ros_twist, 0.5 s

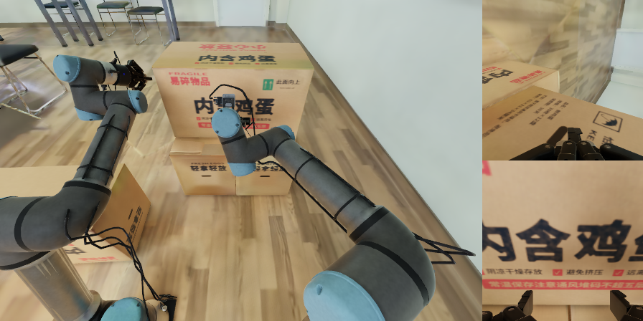R 613 17 505, 82 -3 -57, -4 -100 0, 88. L 800 384 603, 80 -39 -46, 50 2 86, 0. Camera -46 -5 973, 68 -2 -73, -3 -100 0

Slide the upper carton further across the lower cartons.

right_twist: {linear: {x: 0.056, y: -0.002, z: -0.021}, angular: {x: 0.00, y: 0.00, z: 0.00}}
right_gripper: {position: 0.088}
left_twist: {linear: {x: 0.000, y: 0.000, z: 0.000}, angular: {x: 0.00, y: 0.00, z: 0.00}}
left_gripper: {position: 0.000}
